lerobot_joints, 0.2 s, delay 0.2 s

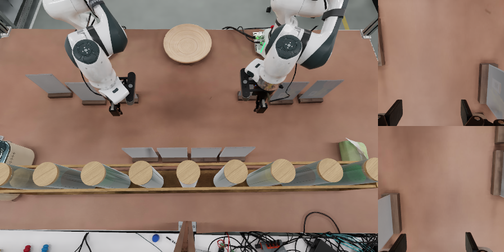R joints 22 2 6 -120 -3 121 -62, 481 -280 247, -1 -5 -100, 100 4 -1, 75. L joints -11 -3 -16 -127 2 123 62, 463 305 245, -2 4 -100, -100 0 2, 76. Camera 874 19 1046, -35 0 -94, -1 100 0
{"right_j1.pos": 21.8, "right_j2.pos": 2.1, "right_j3.pos": 5.5, "right_j4.pos": -120.2, "right_j5.pos": -3.1, "right_j6.pos": 120.6, "right_j7.pos": -62.2, "right_grip.pos": 84, "left_j1.pos": -11.2, "left_j2.pos": -2.5, "left_j3.pos": -16.0, "left_j4.pos": -126.8, "left_j5.pos": 2.1, "left_j6.pos": 122.8, "left_j7.pos": 62.3, "left_grip.pos": 85}

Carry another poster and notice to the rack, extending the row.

{"right_j1.pos": 22.0, "right_j2.pos": -11.8, "right_j3.pos": 5.4, "right_j4.pos": -137.0, "right_j5.pos": 1.1, "right_j6.pos": 125.5, "right_j7.pos": -63.7, "right_grip.pos": 84, "left_j1.pos": -11.9, "left_j2.pos": -16.3, "left_j3.pos": -15.5, "left_j4.pos": -141.8, "left_j5.pos": -4.0, "left_j6.pos": 126.3, "left_j7.pos": 65.0, "left_grip.pos": 84}
